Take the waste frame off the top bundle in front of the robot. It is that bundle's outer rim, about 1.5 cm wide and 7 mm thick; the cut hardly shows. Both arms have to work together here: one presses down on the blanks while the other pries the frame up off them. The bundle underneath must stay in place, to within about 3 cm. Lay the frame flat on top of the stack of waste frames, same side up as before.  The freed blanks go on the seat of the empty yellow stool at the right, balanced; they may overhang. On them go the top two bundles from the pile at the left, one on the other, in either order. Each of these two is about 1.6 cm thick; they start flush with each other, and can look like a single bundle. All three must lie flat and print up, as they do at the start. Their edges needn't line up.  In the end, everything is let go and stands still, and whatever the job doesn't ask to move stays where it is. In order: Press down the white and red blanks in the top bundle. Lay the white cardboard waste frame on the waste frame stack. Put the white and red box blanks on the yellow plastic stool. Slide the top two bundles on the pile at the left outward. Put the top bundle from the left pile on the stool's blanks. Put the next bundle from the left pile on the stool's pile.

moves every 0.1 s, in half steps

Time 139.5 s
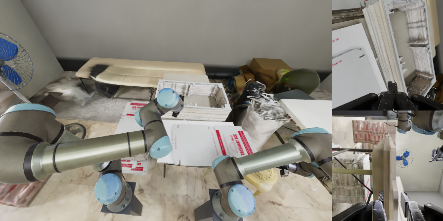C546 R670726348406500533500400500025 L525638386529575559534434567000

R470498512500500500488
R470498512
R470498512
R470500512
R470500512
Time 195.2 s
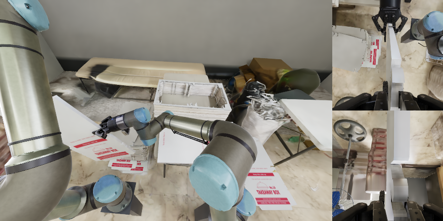C546 R404647350410543501499500400028 L379586350500600500499500400016

R482510499500500498472
R492504501500500498472
R500502500500500500473
R500498500500500500484
R500498500500500502485
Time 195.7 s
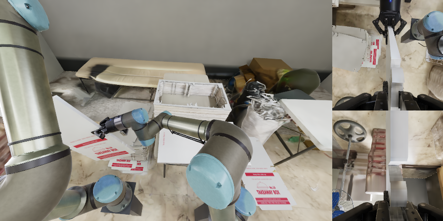C546 R402649350410543501499500400016 L379586350500600500499500400016

R500498500500500500485
hold
hold
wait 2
R512494500501500496490
R522490500500500490490
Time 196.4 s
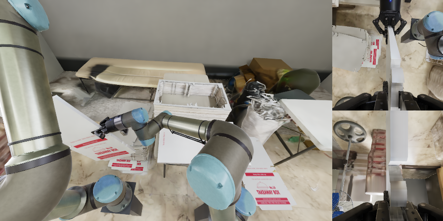C546 R403648350411545501499500400016 L379586350500600500499500400016

R533486500499500486490
R531486500500500488490
R524490500501500492490
R522488500501502492490
R524486500500500488490
